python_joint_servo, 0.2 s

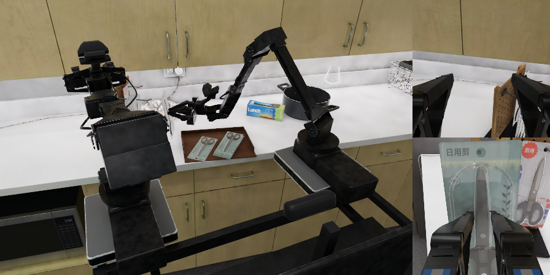R joints 26 41 23 140 67 -169, 442 50 215, 48 88 -2, 88 -47 10, 19. L joints 4 -55 68 0 -16 1, 294 312 466, 100 7 5, 7 -100 -1, 65. Camera -591 313 747, 79 -32 -53, -37 -93 0
right.servo_j([0.451, 0.712, 0.397, 2.441, 1.178, -2.945])
right.gripper.move(0.019)
left.servo_j([0.073, -0.965, 1.182, 0.000, -0.281, 0.009])
left.gripper.move(0.065)

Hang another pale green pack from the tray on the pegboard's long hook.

right.servo_j([0.500, 0.786, 0.350, 2.588, 1.261, -2.954])
right.gripper.move(0.013)
